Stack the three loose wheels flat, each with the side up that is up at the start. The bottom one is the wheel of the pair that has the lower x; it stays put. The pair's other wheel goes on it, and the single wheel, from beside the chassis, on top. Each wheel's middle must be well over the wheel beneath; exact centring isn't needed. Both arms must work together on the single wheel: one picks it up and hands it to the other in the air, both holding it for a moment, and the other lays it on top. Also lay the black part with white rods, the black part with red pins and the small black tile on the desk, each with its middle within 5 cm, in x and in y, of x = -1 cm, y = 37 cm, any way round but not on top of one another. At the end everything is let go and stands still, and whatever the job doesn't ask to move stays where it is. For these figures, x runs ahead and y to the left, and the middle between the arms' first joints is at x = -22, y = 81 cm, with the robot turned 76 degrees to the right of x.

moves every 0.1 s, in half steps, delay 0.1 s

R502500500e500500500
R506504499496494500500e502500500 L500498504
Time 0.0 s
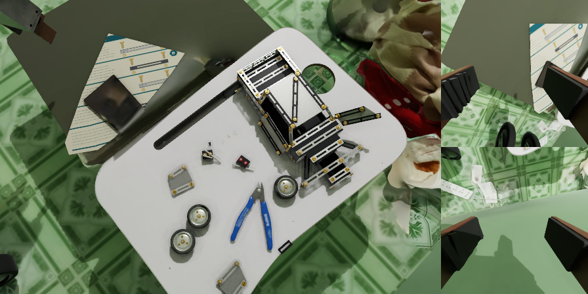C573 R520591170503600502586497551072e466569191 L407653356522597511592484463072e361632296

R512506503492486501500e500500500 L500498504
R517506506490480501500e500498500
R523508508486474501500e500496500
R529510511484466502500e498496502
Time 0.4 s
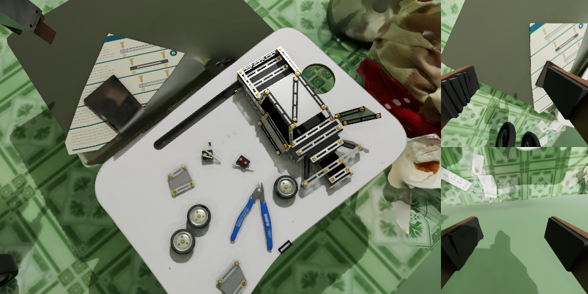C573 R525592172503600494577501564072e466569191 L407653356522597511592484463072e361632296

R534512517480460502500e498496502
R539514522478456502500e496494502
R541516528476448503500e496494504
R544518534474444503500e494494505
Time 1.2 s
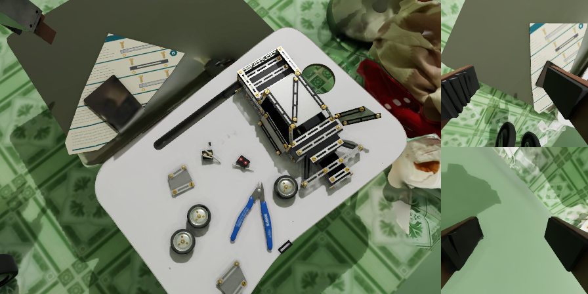C573 R545600191521591464492538592072e463564193 L407653356522597511592484463072e361632296

R534536575467422510500e492492505
R527540582465420512500e494490505
R520546590463420512500e494488503
R510552597463416512500e494488503
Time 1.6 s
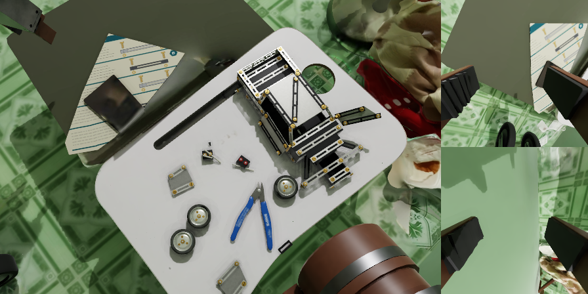C573 R551607208538583460445555563072e462562194 L407653356522597511592484463072e361632296

R496556599463416516500e494490505
R486562600463416516500e496488502
R474568597461416514500e494490505
R458574599463418514500e494490503
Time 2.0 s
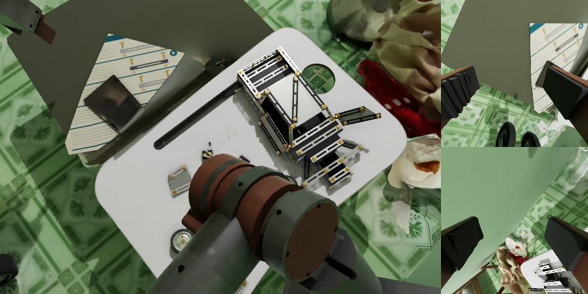C573 R548620231554578468418556497072e460560195 L407653356522597511592484463072e361632296

R445578592463418516500e494490503
R436576581463420516500e492490505
R424578576467424516500e494490503
R414582565469426515500e494490503
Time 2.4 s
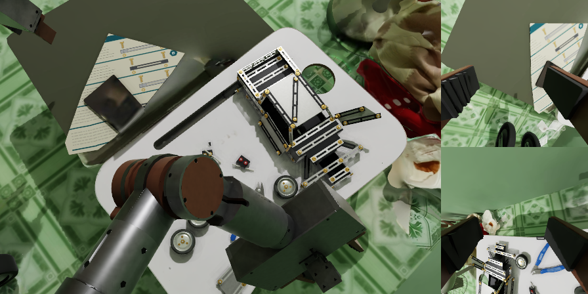C573 R532639253561578487439535429072e458557196 L407653356522597511592484463072e361632296

R409578552471430515500e494490503
R408572540473436513500e496492502
R409568530475440513500e496494502
R409564518477444512500e496494502
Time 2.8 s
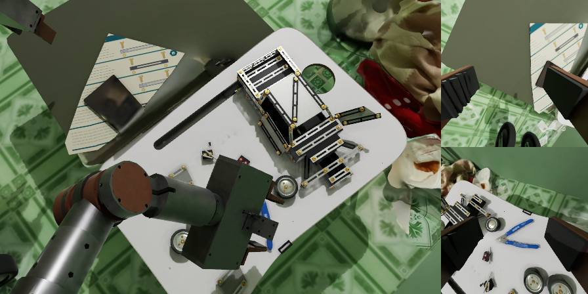C573 R513652262556583500475516404072e457556197 L407653356522597511592484463072e361632296

R414556509481452510500e496492500
R424550504485458508500e498496500
R438542499487466507500e498498500
R451532493489474507500e498498500
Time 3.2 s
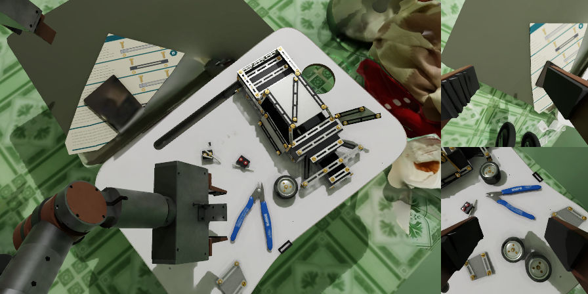C573 R496663265549587508509504400072e456554197 L407653356522597511592484463072e361632296

R465522494492482505500e500498500
R483512494494492503500e502500500
R497506494e502500500
R503504494
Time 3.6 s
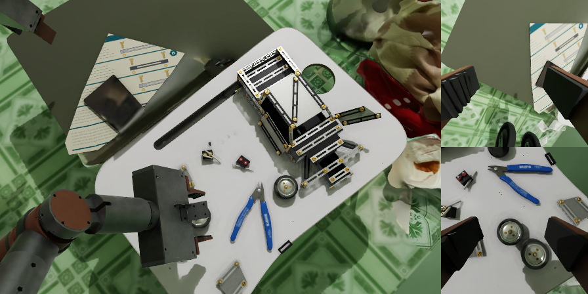C573 R491665265547588509518501402072e455554197 L407653356522597511592484463072e361632296

R503502494
R503502494
R506502495
R504502498
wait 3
R500510502502488500494
R500518504502476500494
R503516506500474500500
